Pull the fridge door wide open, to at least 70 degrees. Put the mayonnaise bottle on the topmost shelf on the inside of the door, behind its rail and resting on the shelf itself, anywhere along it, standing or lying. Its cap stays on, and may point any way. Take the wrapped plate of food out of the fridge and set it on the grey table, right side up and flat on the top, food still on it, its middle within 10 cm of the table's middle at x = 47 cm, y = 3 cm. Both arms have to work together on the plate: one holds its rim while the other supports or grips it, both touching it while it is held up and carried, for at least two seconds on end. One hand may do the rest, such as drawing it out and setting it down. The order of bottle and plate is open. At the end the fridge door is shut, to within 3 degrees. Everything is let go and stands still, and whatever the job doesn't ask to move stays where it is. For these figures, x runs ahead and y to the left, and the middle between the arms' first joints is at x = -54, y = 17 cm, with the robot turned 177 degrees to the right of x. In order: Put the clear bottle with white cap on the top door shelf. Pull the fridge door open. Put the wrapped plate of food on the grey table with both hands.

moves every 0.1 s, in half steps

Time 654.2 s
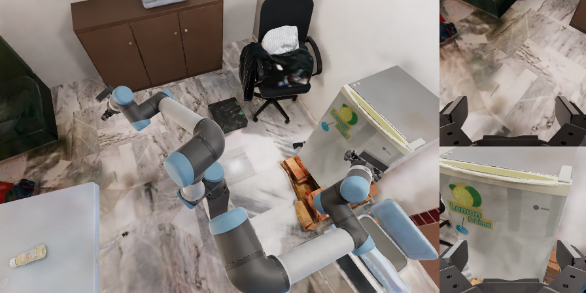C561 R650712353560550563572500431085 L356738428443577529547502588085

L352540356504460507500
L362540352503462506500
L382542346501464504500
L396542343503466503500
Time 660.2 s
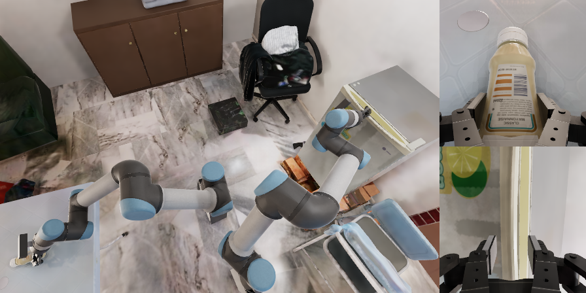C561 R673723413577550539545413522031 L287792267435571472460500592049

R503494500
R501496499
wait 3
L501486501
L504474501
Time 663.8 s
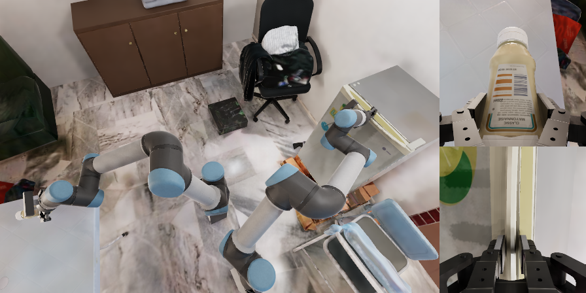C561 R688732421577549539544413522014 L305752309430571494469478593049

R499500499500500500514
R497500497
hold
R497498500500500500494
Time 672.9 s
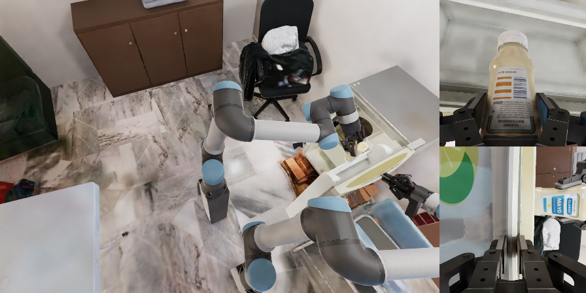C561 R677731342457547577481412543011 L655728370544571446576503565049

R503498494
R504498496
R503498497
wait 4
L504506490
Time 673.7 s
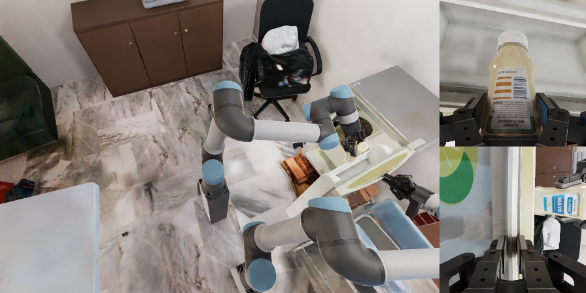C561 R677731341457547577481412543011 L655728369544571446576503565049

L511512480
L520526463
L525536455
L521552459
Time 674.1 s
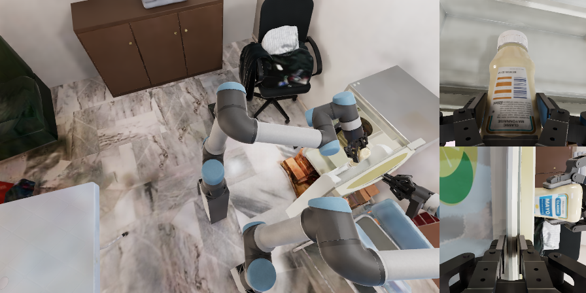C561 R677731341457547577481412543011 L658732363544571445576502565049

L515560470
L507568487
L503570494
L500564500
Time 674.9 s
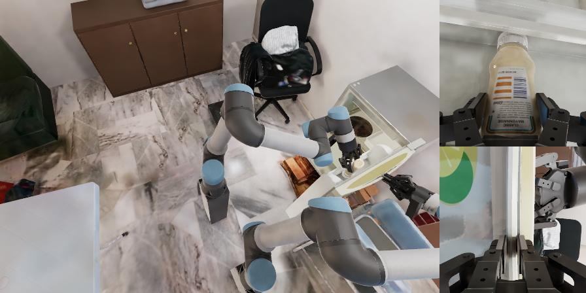C561 R677731341457547577481412543011 L659749359544571445576503565049

L501522501
L500514503
L500510503
L499506501500502500521
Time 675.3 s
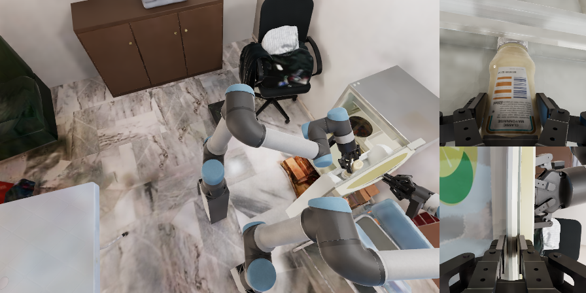C561 R677731341457547577481412543011 L660751359544571445576503565049

L500506503500500500521
L500504503500500500521
L500502503501500501516
hold
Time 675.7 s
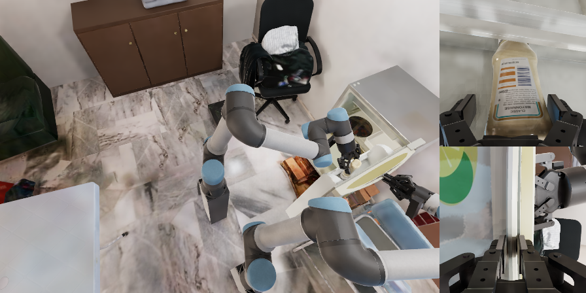C561 R677731341457547577481412543011 L659752359544571445576503565070

hold
hold
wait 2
L493490510
L487480518
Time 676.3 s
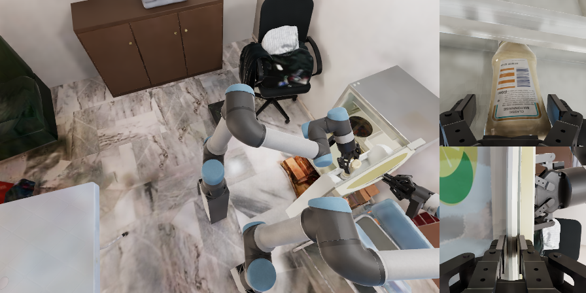C561 R677731341457547577481412543011 L659751360543572445576503564070

L476458533
L468442541
L459446567506496491500
L458460588514494483500
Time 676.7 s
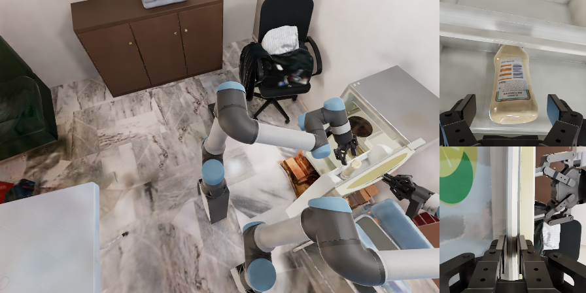C561 R677731341457547577481412543011 L653744370546572447576500565070

L467504610525488469507
L476538617534486460507
L485564623541482456511
L488566623542484457500
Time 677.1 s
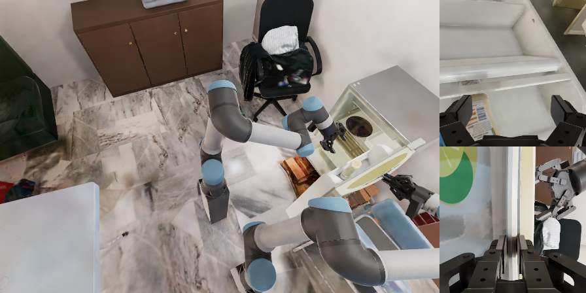C561 R677731341457547577481412543011 L649751391567567468565468568078

L503574624544486462506
L518582624547488467500
L539586617548490474500
L547588612545490480500
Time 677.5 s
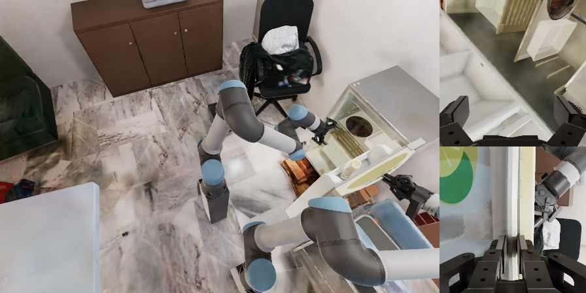C561 R677731341457547577481412543011 L654765413581558492551437559083

L563588602544494487500
L568584596542494491500
L577580590544496496500
L577580587541496496500
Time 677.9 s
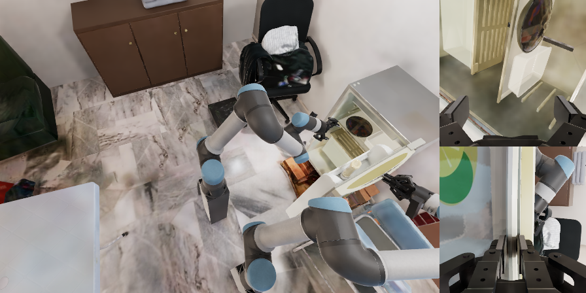C561 R677731341457547577481412543011 L666780431584553510545420540083

L580578585541496496500
L578578583540496497500
L567568572535496498500
L557558562530498498500
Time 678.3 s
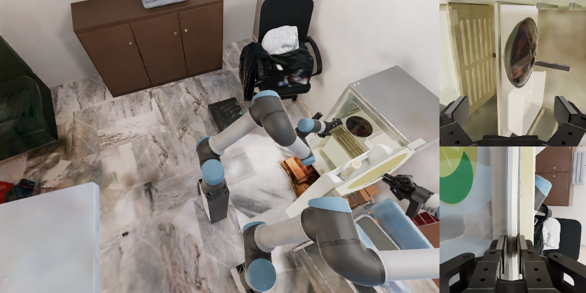C561 R677731341457547577481412543011 L680794445585547524543412521083

L538538541521498498500
L527526530516498499500
L511512514507498499500
L506506506
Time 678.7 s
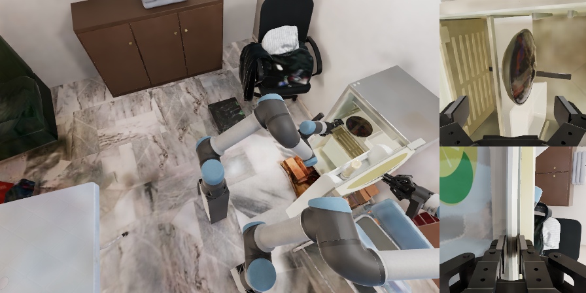C561 R677731341457547577481412543011 L684798450585544529542410514083

hold
hold
hold
L514500503500500500492
L527500504501498499492
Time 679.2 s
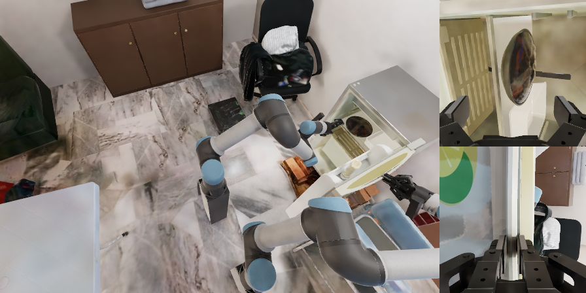C561 R677731341457547577481412543011 L685798450585544529541410514079

L554502508501496496470
L571504511501494496477
L588506514501492496460
L588506514501492496467
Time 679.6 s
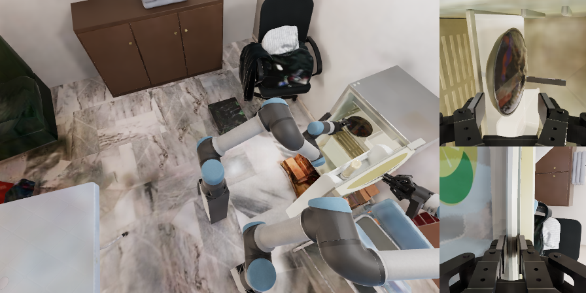C561 R677731341457547577481412543011 L698799453585541533538409514046

L588508514501494496460
L585508514501494496469
L578510515501496496474
L574512517500496497487
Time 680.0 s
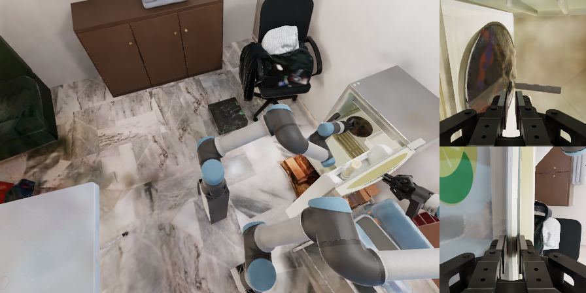C561 R677731341457547577481412543011 L713800457585538537535407515005

L567514518500500500491
L562516522
L551516520
L544516518
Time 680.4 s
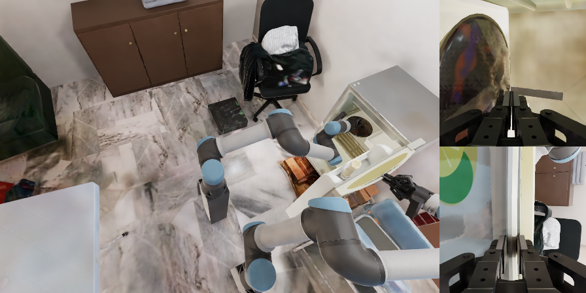C561 R677731341457547577481412543011 L724802460585538537535407515001

L528516511
L517518508
L506516503
L501516501
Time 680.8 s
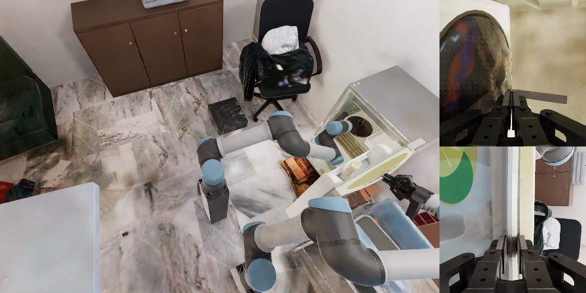C561 R677731341457547577481412543011 L727804462585538537535407515001

L500514500
L500514500
L500510500
L500508500
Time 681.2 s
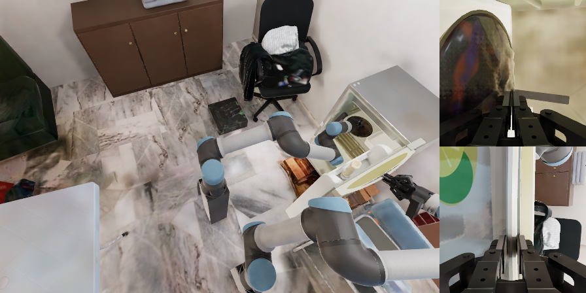C561 R677731341457547577481412543011 L727805462585537537534407515001

L494508497
L490508496
L483508492
L482506490
L476498487
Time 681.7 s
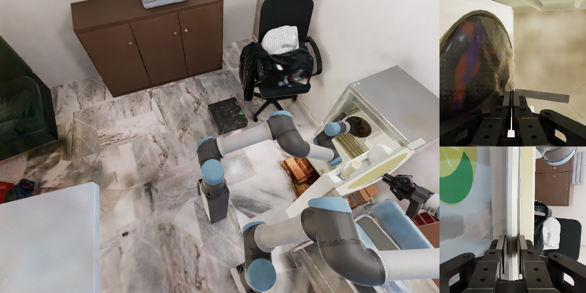C561 R677731341457547577481412543011 L724805461585537537534407515001

L474490486
L463488483501502499514
L455484483501504496509
L439490479503508492528
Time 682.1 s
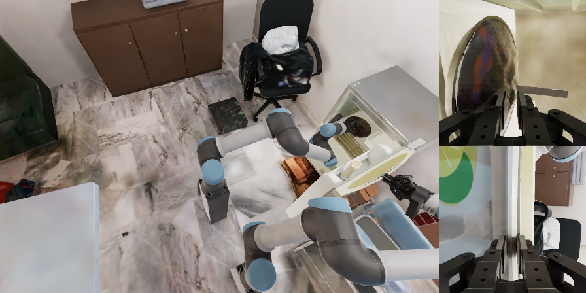C561 R677731341457547577481412543011 L717804459586536536533407514012

L431494482503510489517
L428506482506510483537
L431510485507510482525
L441524486508506480534
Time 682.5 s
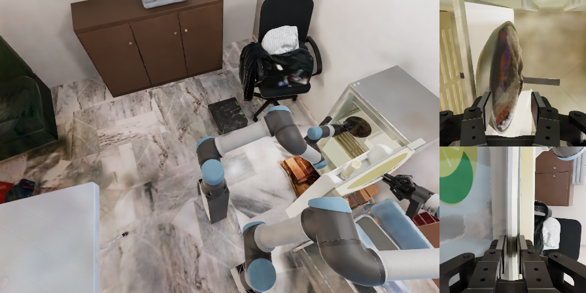C561 R677731341457547577481412543011 L705806455591525531524403508043

L448536487508504480524
L463540489506500483522
L473534490504500487515
L486520494501500493507
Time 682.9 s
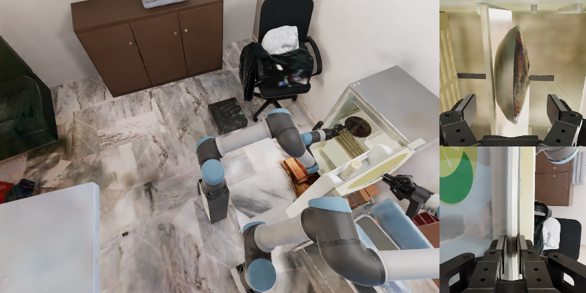C561 R677731341457547577481412543011 L698812454594515532514401505069

L493510496
hold
hold
hold
L510502501500500500494
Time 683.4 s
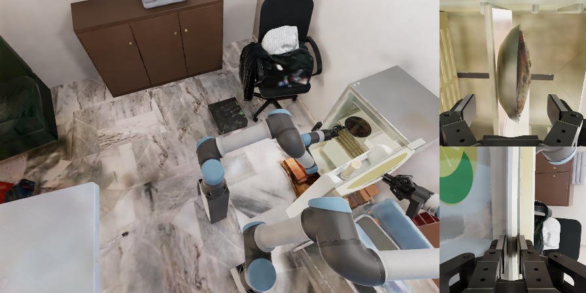C561 R677731341457547577481412543011 L698812454594514531513401505070

L520504506500500500494
L534504511500500500485
L540504514500500500490
L538504515500500500489
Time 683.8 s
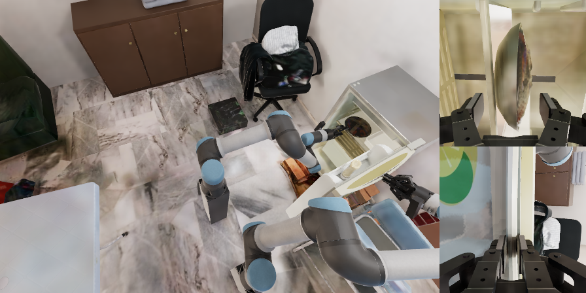C561 R677731341457547577481412543011 L704813455594514531513401505055

L531504514
L526504511
L524504510
L518504507
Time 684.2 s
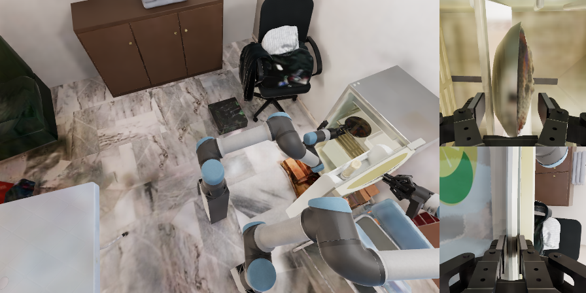C561 R677731341457547577481412543011 L708814457594514531513401505052

L516502507
L509500506
L504500504
L500500503500500500494
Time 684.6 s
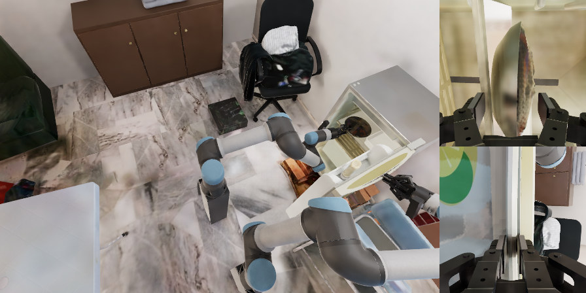C561 R677731341457547577481412543011 L710814458594514531513401505052

L501500501500500500494
L501500501500500500479
L501496501500500500485
L500494500500500500471
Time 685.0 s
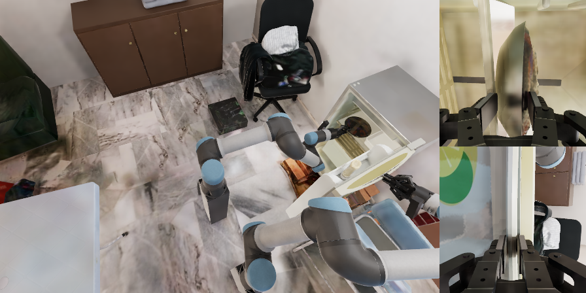C561 R677731341457547577481412543011 L710815458594514531513401505032

L500490500501500499484
L500494500500500500486
L500498500500500500493
L500500500499500501495
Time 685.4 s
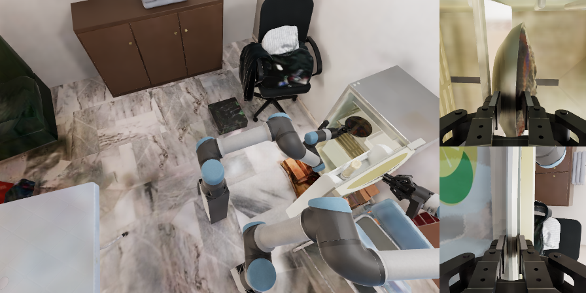C561 R677731341457547577481412543011 L710814458594514531513401505021

hold
hold
hold
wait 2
L499492499
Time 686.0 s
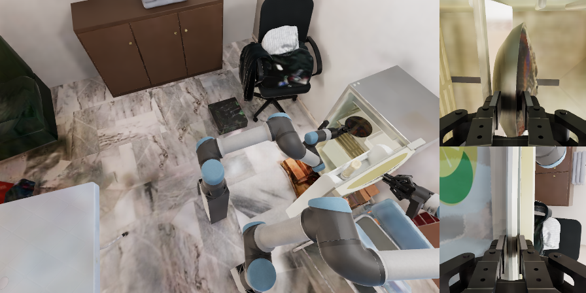C561 R677731341457547577481412543011 L710814458594514531513401505021

L497486500
L492482497
L489478497
L482480493
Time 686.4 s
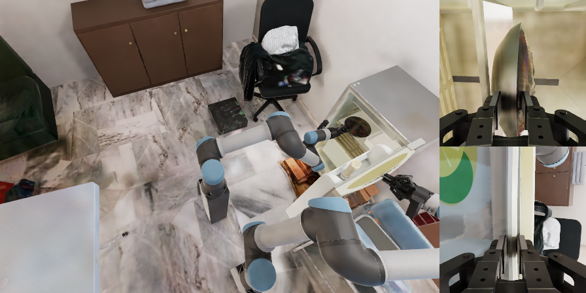C561 R677731341457547577481412543011 L708813457594515531515401505021

L477484492
L473484490
L474484489
L476484490
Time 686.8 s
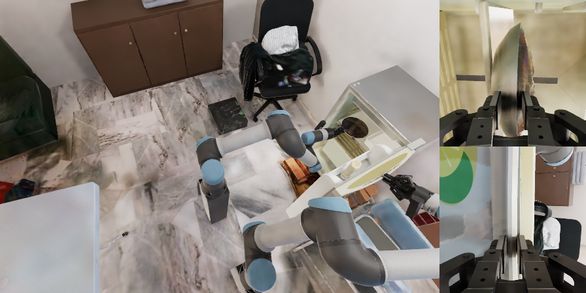C561 R677731341457547577481412543011 L703813456594515531515401505021

L477486489
L482490490
L487494490
L494498494
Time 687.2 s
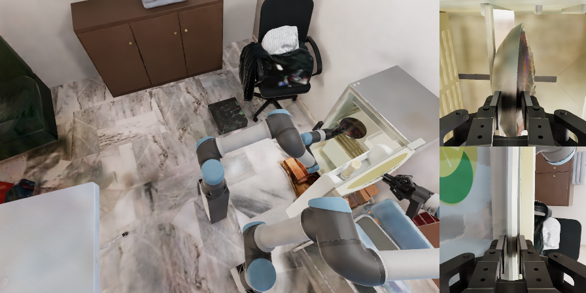C561 R677731341457547577481412543011 L699813455594515531514401505020

L499502496
hold
L503500497
L503500497501500499524
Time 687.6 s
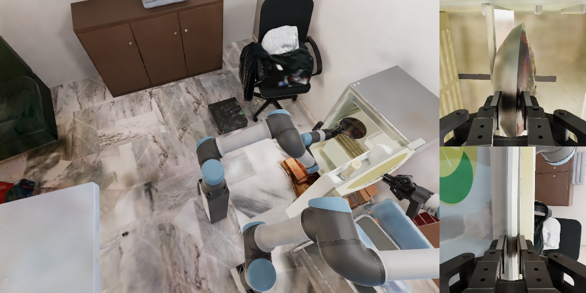C561 R677731341457547577481412543011 L699813455594515531514401505019

L503500497501500499524
L501500496501500499524
L501500496500500500512
hold
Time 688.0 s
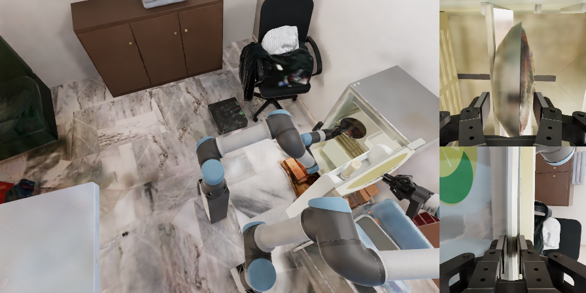C561 R677731341457547577481412543011 L699813454594514531513401504043

hold
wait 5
L500500500500500500527
L500500500500500500527
L500500500500500500526
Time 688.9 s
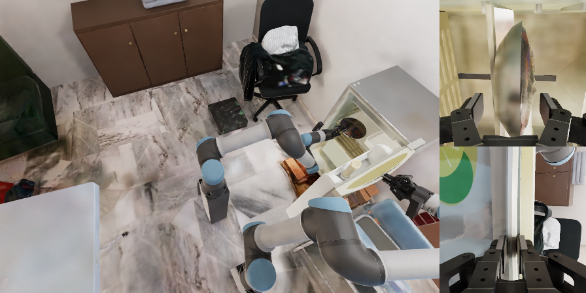C561 R677731341457547577481412543011 L699813454594514531513401504062

L500500500500500500514
hold
hold
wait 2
L506500503500500497500
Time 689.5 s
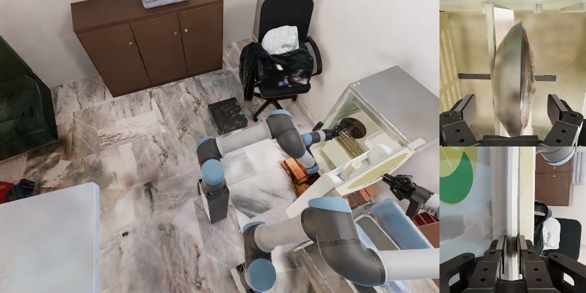C561 R677731341457547577481412543011 L700813454594514531513401504070

L510502504503500494500
L517504508504500490500
L521506510503500489500
L523504511503500489500
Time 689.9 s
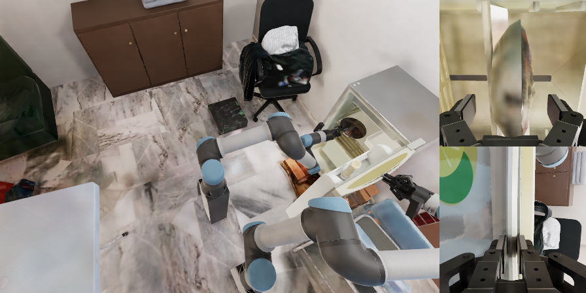C561 R677731341457547577481412543011 L703814455595508532507400503070

L523504511503500489500
L518504513503500494500
L517504511
L513502510
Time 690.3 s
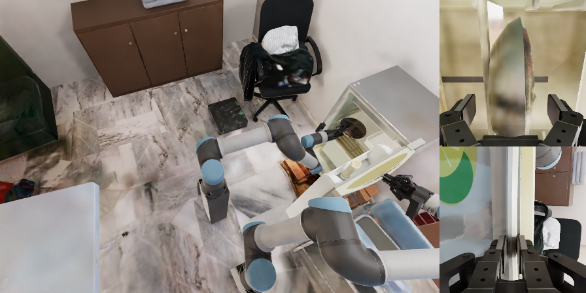C561 R677731341457547577481412543011 L707814456595504531504400501070

L511502508
L506504508
L501504507
L500502506500500500492
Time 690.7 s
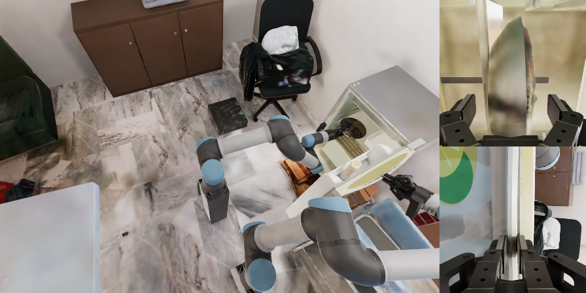C561 R677731341457547577481412543011 L708814457595504531504400501070

L499502504500500500492
L499502504500500500467
L499502504500500500474
L500502503500500500460
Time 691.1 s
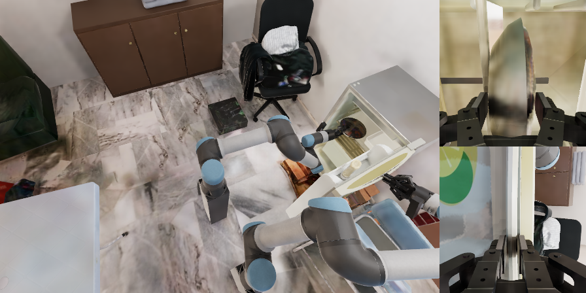C561 R677731341457547577481412543011 L708814457595504531504400501044

L499500501500500500472
L499500501500500500460
L500500500500500500460
L500500500500500500460
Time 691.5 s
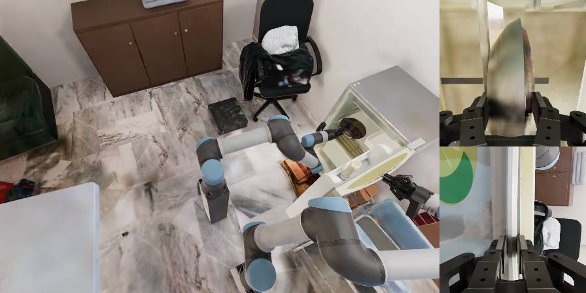C561 R677731341457547577481412543011 L708815457595504531504400501040

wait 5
L499490499
L497482500
L493470496
L490460496
L477460489
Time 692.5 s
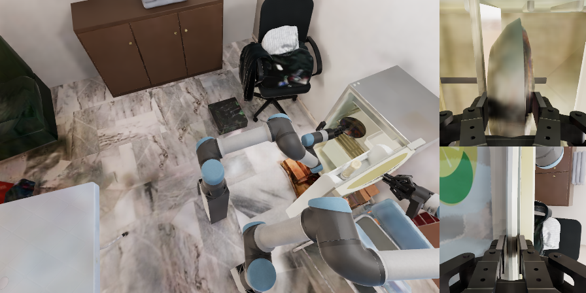C561 R677731341457547577481412543011 L706812457595505531505400502040

L467464482
L450472471
L442474465501500496490
L425474456501500493490
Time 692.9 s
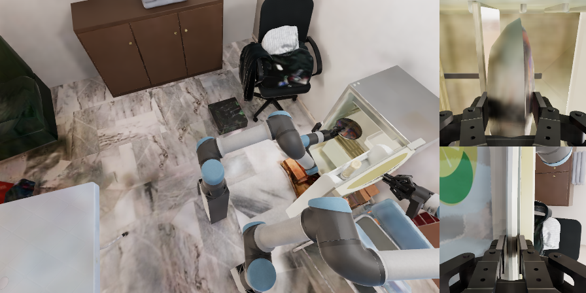C561 R677731341457547577481412543011 L696810452595505532505400501040

L415472452501500493490
L406472447
L405474445
R497498503500502500490 L404474444
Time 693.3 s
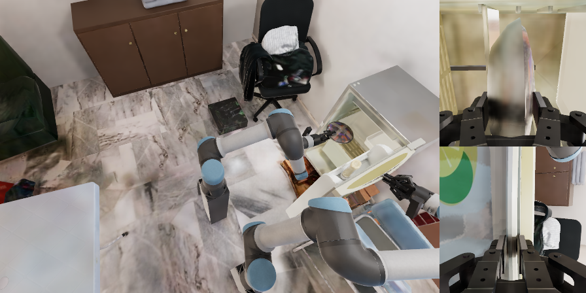C561 R677731341457547577481412543011 L678809443595504532503400501040

R496500507500504500490 L404474447
R492500511500508500490 L402474448501500496490
R490502513500508500490 L402474451501500493490
R487502518500510500490 L399470459501502493490
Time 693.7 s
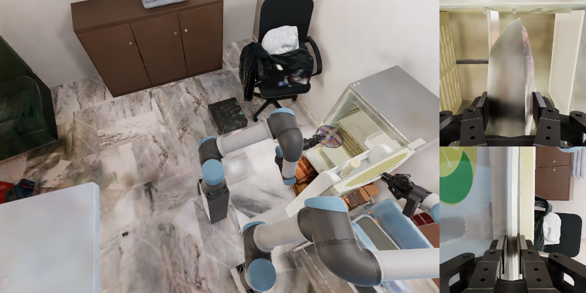C561 R676731343461547579482412544011 L659807435595502532502400501040

R486502523500512500490 L398468466
R485502524500514500490 L395462483
R486502523500512500490 L395460495
R487502524500512500490 L395454515500504497490
